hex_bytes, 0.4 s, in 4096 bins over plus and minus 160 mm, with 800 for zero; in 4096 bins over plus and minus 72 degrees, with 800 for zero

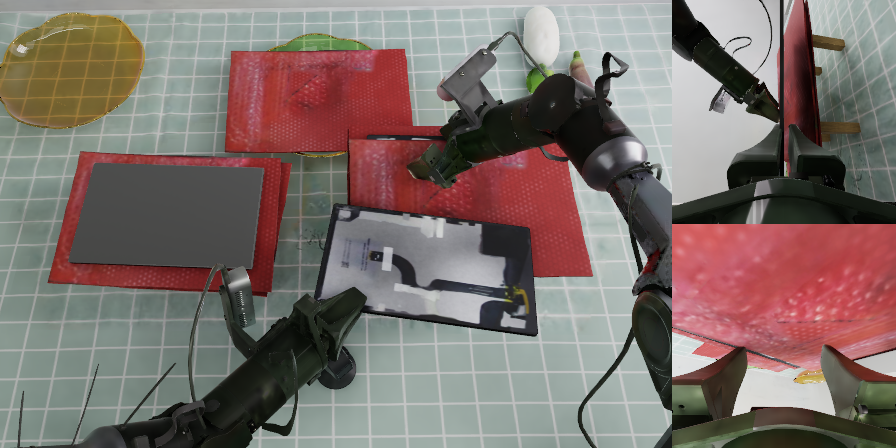R 114 673 443, -51 80 32, -63 -9 -77, 70. L 5 634 221, 68 21 70, -4 97 -25, 5. Camera 813, -2 89 45, 100 2 0

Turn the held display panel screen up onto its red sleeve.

7D8822495A1A6B96E8B0F5F073C6F980C74E871FFF
